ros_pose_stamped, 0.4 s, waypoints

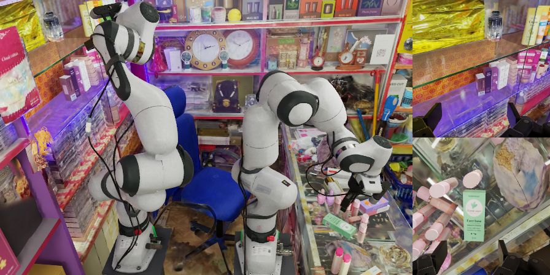R 152 -611 155, 14 13 -98, -76 65 -3, 71. L 270 367 802, 51 76 -40, 83 -56 0, 89. Camera -889 -178 1111, 85 11 -52, 10 -99 -5
right_pose: {position: {x: 0.1523, y: -0.6114, z: 0.1553}, orientation: {x: -0.420, y: 0.903, z: 0.027, w: 0.091}}
right_gripper: {position: 0.0713}
left_pose: {position: {x: 0.2703, y: 0.3670, z: 0.8019}, orientation: {x: -0.739, y: -0.393, z: -0.482, w: 0.259}}
left_gripper: {position: 0.0894}

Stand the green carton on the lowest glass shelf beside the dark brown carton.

right_pose: {position: {x: 0.1525, y: -0.6140, z: 0.0862}, orientation: {x: -0.411, y: 0.906, z: 0.042, w: 0.089}}
right_gripper: {position: 0.0722}
left_pose: {position: {x: 0.2704, y: 0.3671, z: 0.8020}, orientation: {x: -0.739, y: -0.393, z: -0.482, w: 0.259}}
